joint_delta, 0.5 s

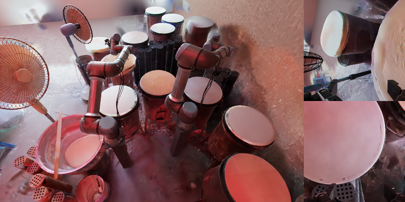R joints 40 -79 94 -105 -90 3, 460 -650 970, 0 0 -100, 80 60 0, 87. L joints 72 -35 42 -133 -54 -129, 989 282 987, 62 41 -67, -56 -36 -74, 88. Camera -548 115 1823, 62 -14 -77, -22 -98 0

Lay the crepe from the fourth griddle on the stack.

R451489509502500471501 L500500500500500500499
